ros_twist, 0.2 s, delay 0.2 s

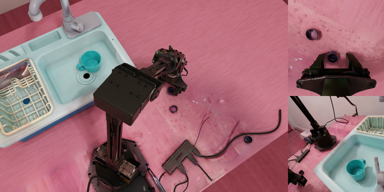R 124 -255 26, 0 0 -100, 91 42 0, 41. Camera -123 2 723, 35 -23 -91, -55 -84 0

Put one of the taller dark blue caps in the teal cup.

twist: {linear: {x: 0.001, y: -0.001, z: -0.004}, angular: {x: 0.01, y: 0.00, z: 0.00}}
gripper: {position: 0.008}
